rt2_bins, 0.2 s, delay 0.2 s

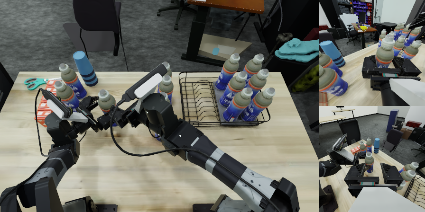R 338 108 312, 66 69 -31, 72 -69 1, 68. L 384 186 203, 75 -65 -11, -65 -76 2, 64. Camera -2 -5 848, 50 -2 -86, -1 -100 1

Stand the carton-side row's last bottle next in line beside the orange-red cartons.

0 113 117 117 132 122 111 23 126 146 125 128 128 144 189
